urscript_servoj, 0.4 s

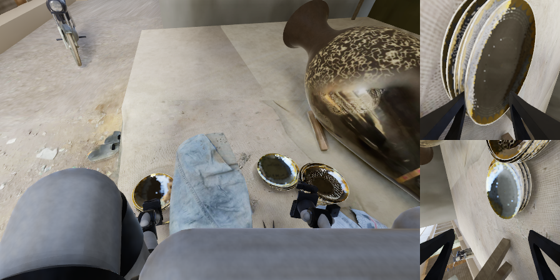R joints 38 18 7 -110 102 -4 9, 429 -288 217, 86 -15 -49, -48 9 -87, 89. L joints 15 -2 27 -62 79 12 -2, 437 312 81, 73 18 -66, 65 13 75, 49. Torso joints 178. Base. Camera 62 61 901, 69 0 -72, 0 -100 0
servoj([0.6590, 0.3168, 0.1234, -1.9206, 1.7717, -0.0617, 0.1541]) # right
rq_move(3) # right
servoj([0.2621, -0.0372, 0.4702, -1.0900, 1.3702, 0.2056, -0.0427]) # left
rq_move(117) # left
set_torso([0.178])
set_base([0.000, 0.000, 0.0000])

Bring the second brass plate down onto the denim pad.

rq_move(0) # right
servoj([0.2211, -0.0335, 0.4693, -1.0186, 1.3635, 0.1910, -0.0742]) # left
rq_move(111) # left
set_base([0.000, 0.000, 0.0005])
